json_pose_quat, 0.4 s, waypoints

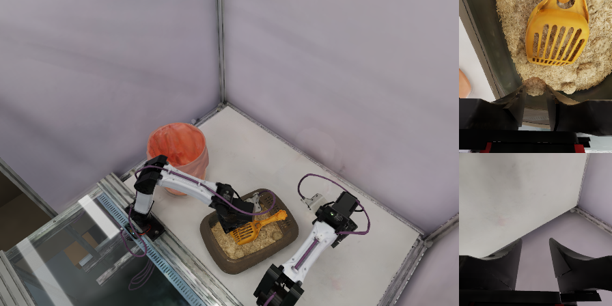R 406 -336 215, 47 -2 -88, 87 -19 46, 51. L 201 9 94, 28 2 -96, -36 -92 -12, 37. Camera -155 -346 1200, 44 42 -79, 69 -72 0
{"right": {"position": [0.406, -0.336, 0.215], "rotation": [0.160, 0.751, 0.614, 0.179], "gripper": 0.051}, "left": {"position": [0.201, 0.009, 0.094], "rotation": [0.037, -0.971, 0.191, -0.137], "gripper": 0.037}}

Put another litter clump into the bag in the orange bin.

{"right": {"position": [0.407, -0.336, 0.215], "rotation": [0.161, 0.751, 0.614, 0.180]}, "left": {"position": [0.201, 0.037, 0.165], "rotation": [0.034, -0.972, 0.174, -0.153], "gripper": 0.031}}
